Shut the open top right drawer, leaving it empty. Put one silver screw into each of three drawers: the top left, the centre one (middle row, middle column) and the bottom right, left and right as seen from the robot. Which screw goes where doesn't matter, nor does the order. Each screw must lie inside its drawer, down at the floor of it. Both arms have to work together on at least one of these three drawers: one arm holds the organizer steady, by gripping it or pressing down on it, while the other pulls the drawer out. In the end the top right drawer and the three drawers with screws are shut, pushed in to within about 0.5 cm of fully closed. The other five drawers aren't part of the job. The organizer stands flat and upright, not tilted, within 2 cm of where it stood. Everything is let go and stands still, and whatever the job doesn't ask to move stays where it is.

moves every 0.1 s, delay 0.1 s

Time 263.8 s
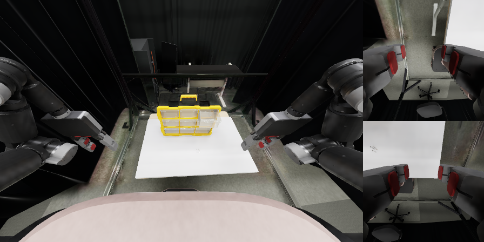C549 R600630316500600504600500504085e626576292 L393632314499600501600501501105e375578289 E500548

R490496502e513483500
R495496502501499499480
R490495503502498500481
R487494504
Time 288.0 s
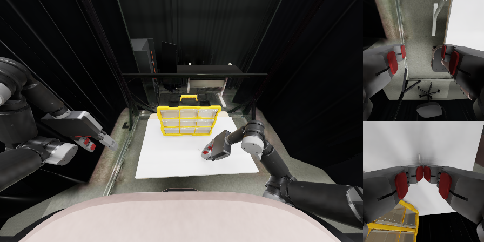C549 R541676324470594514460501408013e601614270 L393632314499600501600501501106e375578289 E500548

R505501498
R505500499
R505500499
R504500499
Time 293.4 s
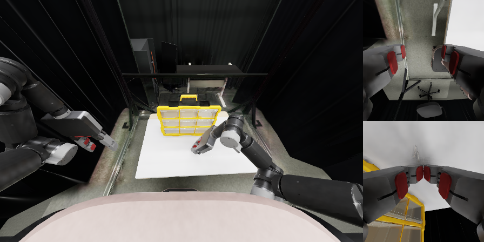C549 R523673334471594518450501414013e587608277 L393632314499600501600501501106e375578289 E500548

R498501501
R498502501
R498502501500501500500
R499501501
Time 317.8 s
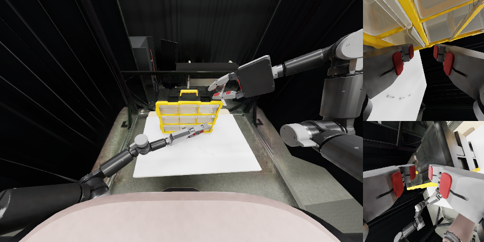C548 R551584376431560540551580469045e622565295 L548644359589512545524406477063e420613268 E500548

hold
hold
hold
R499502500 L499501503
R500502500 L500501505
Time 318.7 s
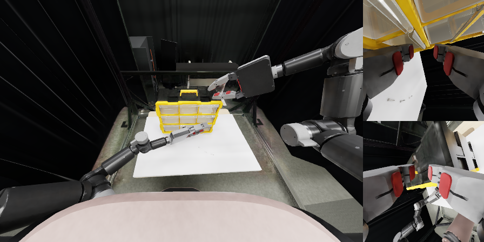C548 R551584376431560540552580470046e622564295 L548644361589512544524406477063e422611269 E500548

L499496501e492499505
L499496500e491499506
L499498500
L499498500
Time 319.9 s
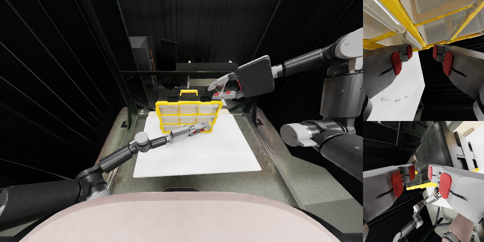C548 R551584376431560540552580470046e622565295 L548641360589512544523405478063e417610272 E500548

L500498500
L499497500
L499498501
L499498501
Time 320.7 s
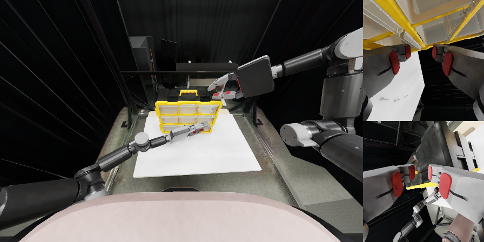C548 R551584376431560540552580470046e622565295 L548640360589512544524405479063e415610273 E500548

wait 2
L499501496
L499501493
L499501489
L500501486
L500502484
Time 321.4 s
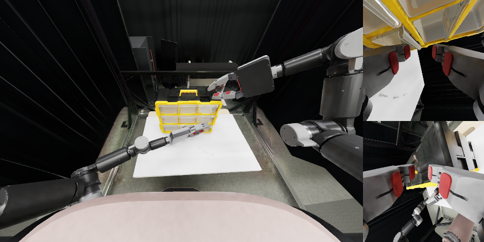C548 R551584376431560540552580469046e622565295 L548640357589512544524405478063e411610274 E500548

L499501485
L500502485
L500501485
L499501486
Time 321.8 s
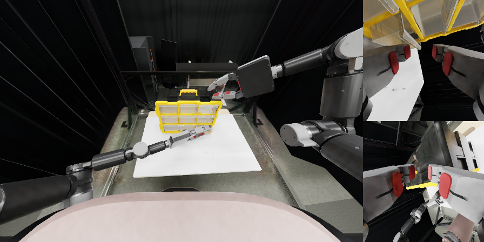C548 R551584376431560540552580469046e622565295 L548640351589512544524405478063e406607278 E500548

L500501486
L499502492
L499501493
L500501490
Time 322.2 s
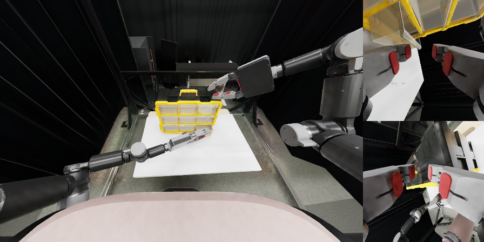C548 R551584376431560540552580469046e622565295 L548640347589512544524406478062e404607278 E500548

L500501490
L499501491500500500495
L499501492
L499503493499500500506
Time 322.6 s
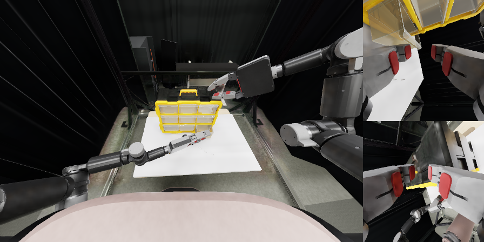C548 R551584376431560540552580470046e622565295 L548640343589512544524406477060e402608276 E500548

L500501495
L500500495
L499501495
L499501495
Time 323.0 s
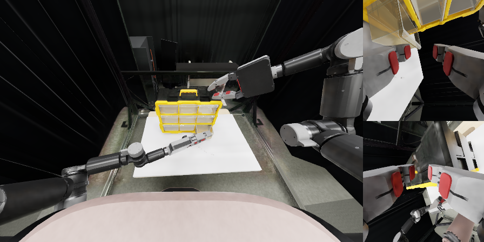C548 R551584376431560540552580470046e622565295 L548640341589512544524406478062e402609276 E500548

L499501496
L499501496
L499501496
L500501497
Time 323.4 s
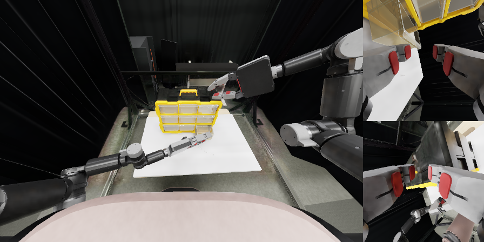C548 R551584376431560540552580470046e622565295 L548640339589512544524405478060e401610275 E500548

L500501497
L500501497e500505493
L500501498e500505493
L499500499
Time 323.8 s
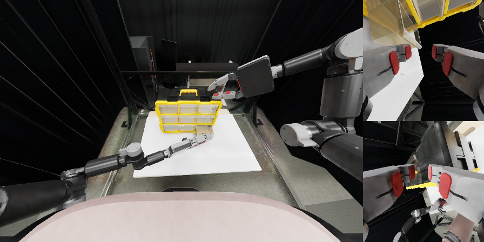C548 R551584376431560540552580470046e622565295 L548640337589512544525406477059e401611273 E500548

L499501498
L499501497
L500501497
L500501497
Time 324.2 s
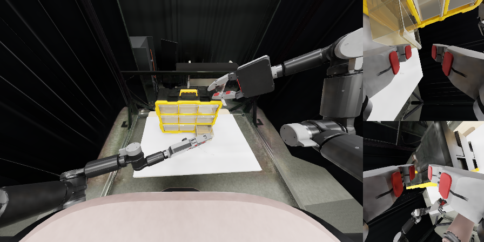C548 R551584376431560540552580470046e622565295 L548640337589512544524405478060e401611273 E500548

L500500498
L500501497
L499501497
L499501498
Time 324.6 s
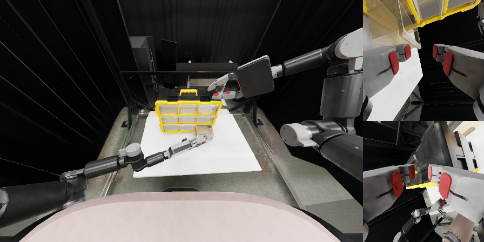C548 R551584376431560540552580469046e622565295 L548640336589512544524405478062e401612272 E500548

hold
hold
hold
hold
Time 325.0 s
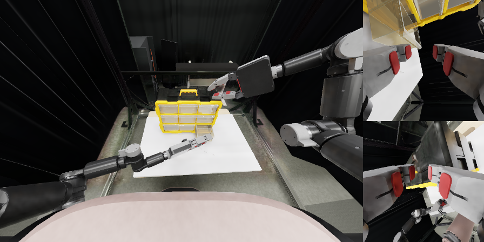C548 R551584376431560540552580470046e622565295 L548640335589512544524405478060e400612272 E500548

hold
hold
hold
hold
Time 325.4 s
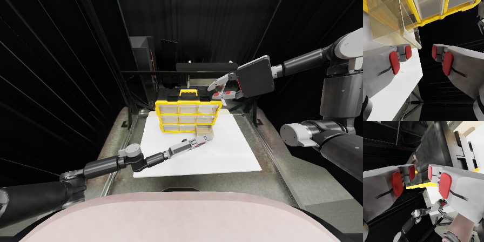C548 R551584376431560540552580470046e622565295 L548640335589512544524405478060e400612272 E500548

hold
hold
hold
hold
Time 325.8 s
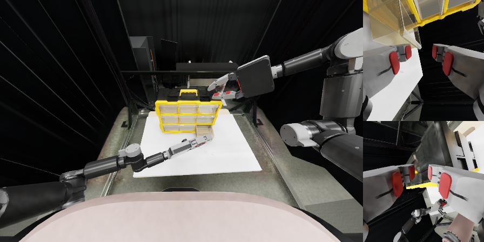C548 R551584376431560540552580469046e622565295 L548640335589512544524405478061e400612272 E500548

hold
hold
hold
hold
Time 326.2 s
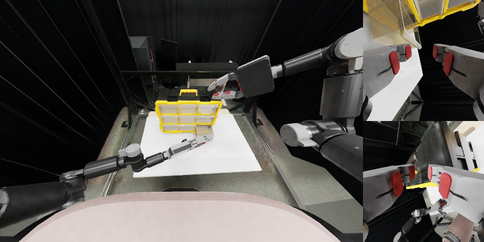C548 R551584376431560540552580469046e622565295 L548640335589512544524405478061e400612272 E500548

hold
hold
hold
hold
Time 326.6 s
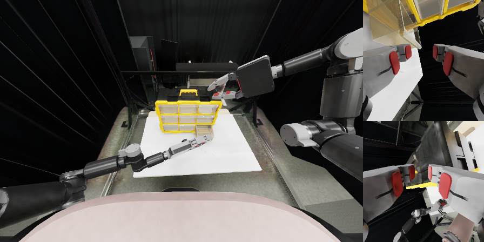C548 R551584376431560540552580469046e622565295 L548640335589512544524405478061e400612272 E500548

hold
hold
hold
hold
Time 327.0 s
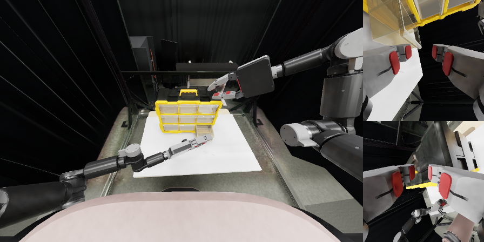C548 R551584376431560540552580469046e622565295 L548640335589512544524405478060e400612272 E500548

hold
hold
hold
hold
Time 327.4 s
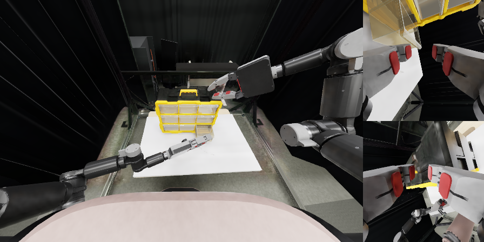C548 R551584376431560540552580470046e622565295 L548640335589512544524405478061e400612272 E500548

hold
hold
hold
hold
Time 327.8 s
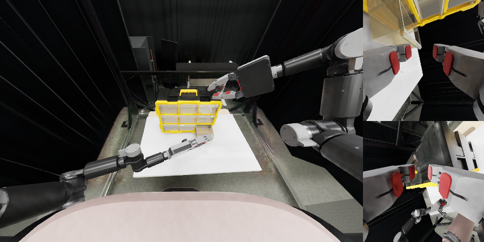C548 R551584376431560540552580470046e622565295 L548640335589512544524405478062e400612272 E500548

hold
hold
hold
hold
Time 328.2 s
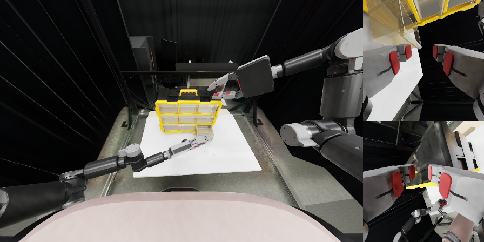C548 R551584376431560540552580469046e622565295 L548640335589512544524405478061e400612272 E500548

hold
hold
hold
hold
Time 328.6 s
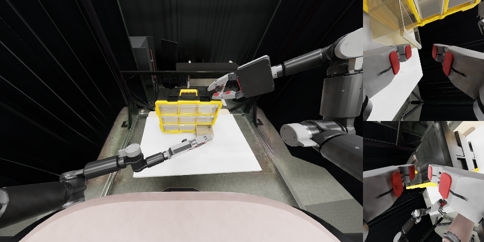C548 R551584376431560540552580469046e622565295 L548640335589512544524405478060e400612272 E500548

hold
hold
hold
hold
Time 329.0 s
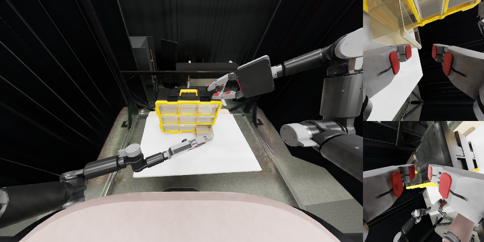C548 R551584376431560540552580469046e622565295 L548640335589512544524405478061e400612272 E500548

hold
hold
hold
hold
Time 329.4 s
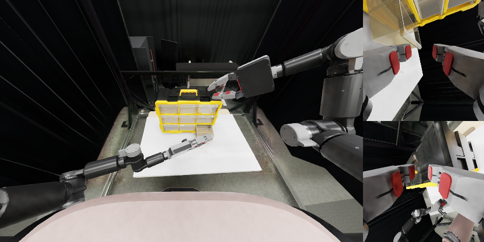C548 R551584376431560540552580469046e622565295 L548640335589512544524405478062e400612272 E500548

hold
hold
hold
hold
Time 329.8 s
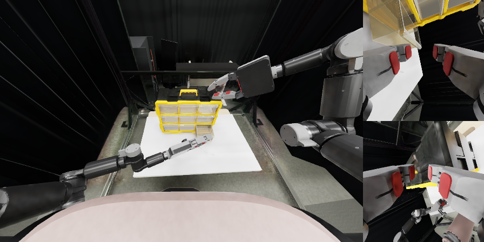C548 R551584376431560540552580469046e622565295 L548640335589512544524405478061e400612272 E500548

hold
hold
hold
hold
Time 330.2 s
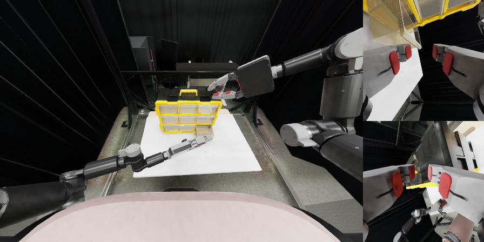C548 R551584376431560540552580469046e622565295 L548640335589512544524405478060e400612272 E500548

hold
hold
hold
hold
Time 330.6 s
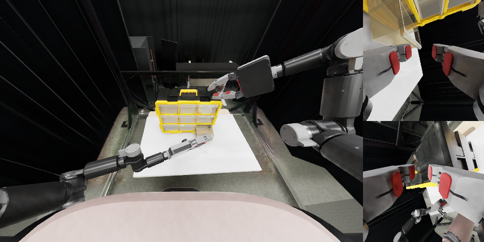C548 R551584376431560540552580469046e622565295 L548640335589512544524405478060e400612272 E500548

hold
hold
hold
hold
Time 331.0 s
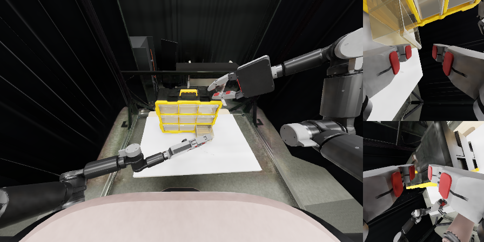C548 R551584376431560540552580469046e622565295 L548640335589512544524405478062e400612272 E500548

hold
hold
hold
hold
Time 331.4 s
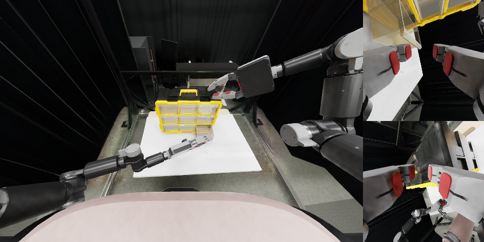C548 R551584376431560540552580469046e622565295 L548640335589512544524405478061e400612272 E500548

hold
hold
hold
hold
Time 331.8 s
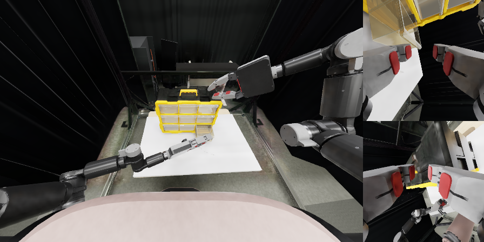C548 R551584376431560540552580469046e622565295 L548640335589512544524405478061e400612272 E500548

hold
hold
hold
hold
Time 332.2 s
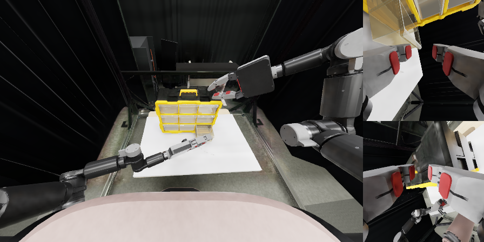C548 R551584376431560540552580469046e622565295 L548640335589512544524405478060e400612272 E500548

hold
hold
hold
hold
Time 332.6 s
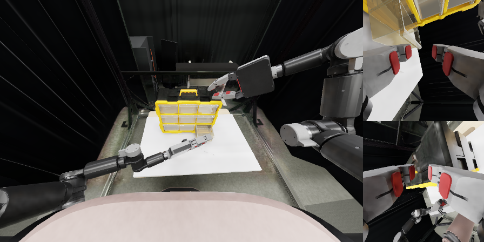C548 R551584376431560540552580469046e622565295 L548640335589512544524405478061e400612272 E500548

hold
hold
hold
hold
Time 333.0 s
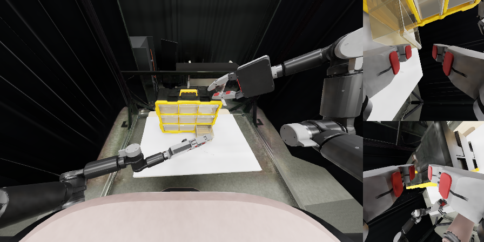C548 R551584376431560540552580469046e622565295 L548640335589512544524405478061e400612272 E500548

hold
hold
hold
hold
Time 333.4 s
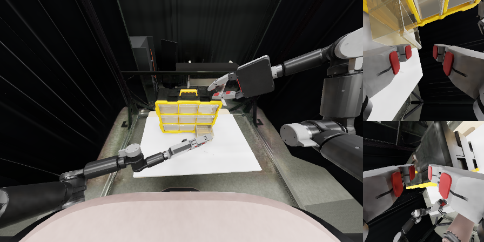C548 R551584376431560540552580469046e622565295 L548640335589512544524405478062e400612272 E500548

hold
hold
hold
hold
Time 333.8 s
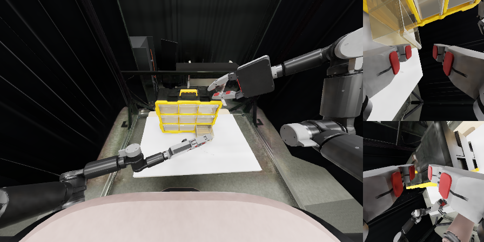C548 R551584376431560540552580469046e622565295 L548640335589512544524405478061e400612272 E500548

hold
hold
hold
hold
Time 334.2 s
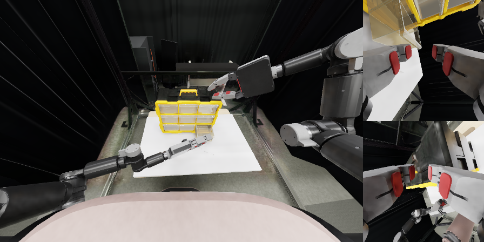C548 R551584376431560540552580469046e622565295 L548640335589512544524405478060e400612272 E500548

hold
hold
hold
hold
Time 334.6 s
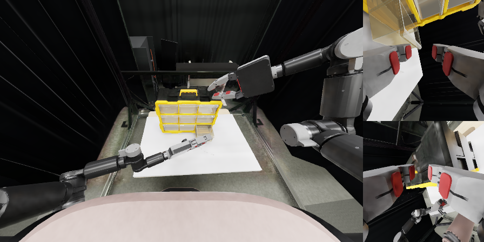C548 R551584376431560540552580469046e622565295 L548640335589512544524405478061e400612272 E500548

hold
hold
hold
hold
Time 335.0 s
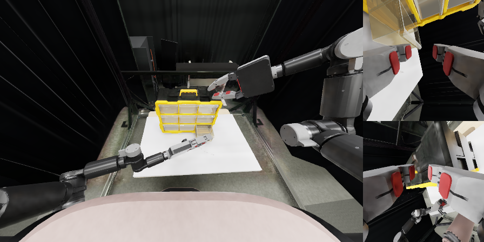C548 R551584376431560540552580469046e622565295 L548640335589512544524405478062e400612272 E500548

hold
hold
hold
hold
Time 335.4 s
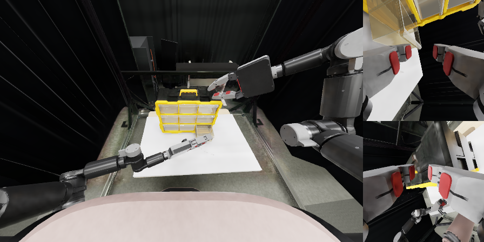C548 R551584376431560540552580469046e622565295 L548640335589512544524405478061e400612272 E500548

hold
hold
hold
hold
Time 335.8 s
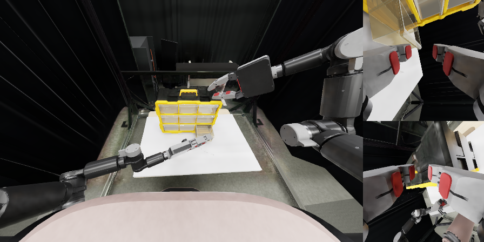C548 R551584376431560540552580469046e622565295 L548640335589512544524405478060e400612272 E500548

hold
hold
hold
hold
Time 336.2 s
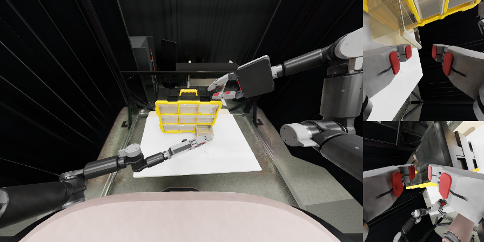C548 R551584376431560540552580469046e622565295 L548640335589512544524405478061e400612272 E500548

hold
hold
hold
hold
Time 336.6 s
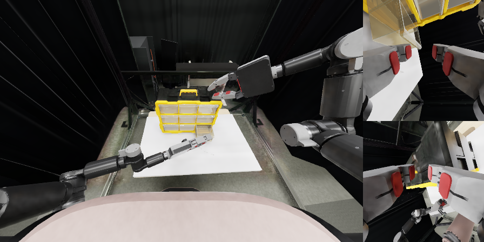C548 R551584376431560540552580469046e622565295 L548640335589512544524405478061e400612272 E500548

hold
hold
hold
hold
